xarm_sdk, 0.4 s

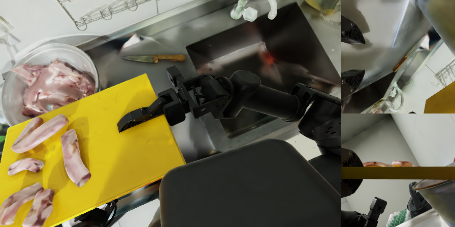R 243 127 289, -1 100 0, -48 0 -88, 8. L 213 174 68, 65 -70 -30, -34 -62 70, 46. Camera 159 34 780, 14 -6 -99, -39 -92 0
right.set_servo_cartesian([243.1, 126.7, 289.2, -89.9, 28.8, 0.4])
right.set_gripper_position(67)
left.set_servo_cartesian([213.0, 173.9, 68.0, 112.9, -40.1, 28.0])
left.set_gripper_position(369)

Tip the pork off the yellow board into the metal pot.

right.set_servo_cartesian([247.4, 125.9, 296.6, -90.1, 31.7, 0.4])
right.set_gripper_position(0)
left.set_servo_cartesian([212.9, 173.7, 68.1, 113.0, -40.2, 27.8])
left.set_gripper_position(357)
